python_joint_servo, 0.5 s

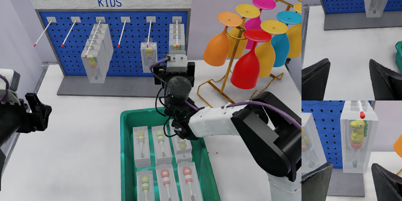R joints 41 115 64 62 43 -9, 475 -44 219, 99 -4 15, -4 -100 3, 62. L joints 19 39 44 -21 24 6, 267 327 274, 96 -10 -25, -11 -99 1, 66. Camera -122 -4 751, 65 5 -76, 2 -100 -4
right.servo_j([0.713, 2.010, 1.123, 1.077, 0.749, -0.159])
right.gripper.move(0.062)
left.servo_j([0.338, 0.673, 0.771, -0.373, 0.414, 0.107])
left.gripper.move(0.066)

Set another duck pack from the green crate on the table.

right.servo_j([0.790, 1.736, 0.916, 0.845, 0.761, -0.101])
right.gripper.move(0.063)
